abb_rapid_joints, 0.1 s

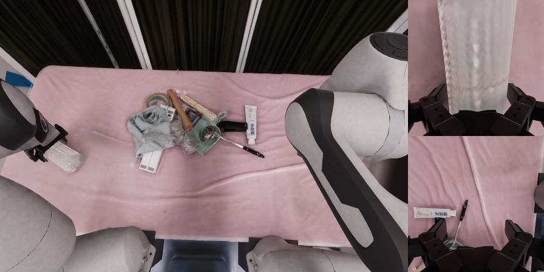R joints -1 -40 0 -154 0 112 46, 326 -251 297, -2 -1 -100, -100 2 2, 85. L joints 18 21 24 -139 7 153 106, 325 592 24, -19 10 -98, -87 44 21, 85. Camera 89 4 855, 38 1 -93, 6 -100 1
T_ROB_R: MoveAbsJ [-0.5,-40.3,0.2,-153.5,-0.2,111.8,46.1], vmax, fine, tool0;
T_ROB_R: g_MoveTo 85.0;
T_ROB_L: MoveAbsJ [17.9,20.8,24.3,-138.8,6.8,153.3,106.5], vmax, fine, tool0;
T_ROB_L: g_MoveTo 85.0;

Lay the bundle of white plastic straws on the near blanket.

T_ROB_L: MoveAbsJ [18.3,20.2,23.9,-138.8,6.5,152.5,107.0], vmax, fine, tool0;
T_ROB_L: g_MoveTo 45.0;
